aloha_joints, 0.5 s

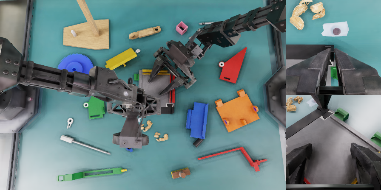R joints -29 35 29 -86 -60 29, 50 -16 20, -61 69 -40, 74 67 3, 51. L joints -4 25 15 1 51 88, -30 49 19, 0 1 -100, 3 100 1, 3. Camera -156 -7 792, 22 4 -97, 0 -100 -5
[-0.077, 0.442, 0.267, 0.016, 0.890, 1.541, 0.04, -0.508, 0.614, 0.510, -1.504, -1.050, 0.508, 0.69]

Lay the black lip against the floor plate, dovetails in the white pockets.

[-0.076, 0.446, 0.269, 0.016, 0.892, 1.541, 0.27, -0.506, 0.633, 0.515, -1.512, -1.032, 0.512, 0.68]
